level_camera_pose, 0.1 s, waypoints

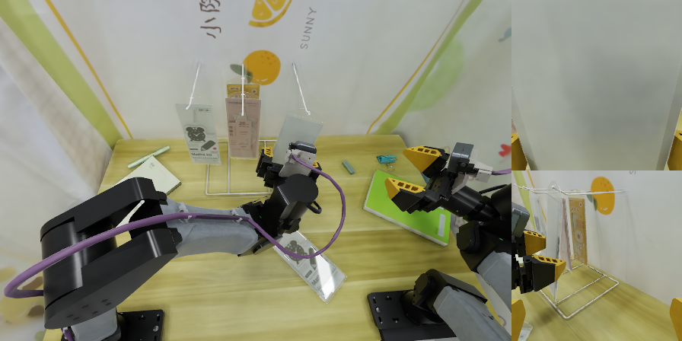R 317 390 279, -76 0 65, 65 1 76, 93. L 95 445 346, 15 11 98, 97 16 -16, 84. Camera 620, 3 83 56, 100 -3 0
R579597320424500565565501576093 L524611336515511598597516484084

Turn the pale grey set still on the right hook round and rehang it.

R579597320424500565565500576093 L524609335516510598598513483066
